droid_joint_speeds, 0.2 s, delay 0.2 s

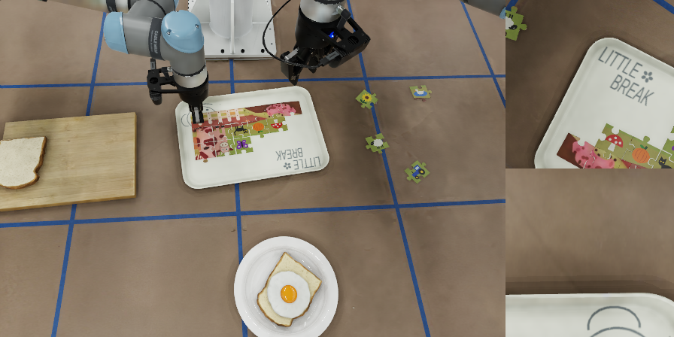R joints 20 -58 98 -88 103 160, 332 -104 17, 0 -1 -100, -99 -10 0, 0. L joints -32 -125 -120 -66 -111 -102, 355 144 214, -1 0 -100, 55 -83 0, 54. Camera 852 -40 828, -41 8 -91, 8 100 5

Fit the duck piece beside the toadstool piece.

[0.00, 0.00, 0.00, 0.00, 0.00, 0.00, 1.00, 0.03, 0.78, 0.05, -0.84, 0.01, -0.90, 0.37]
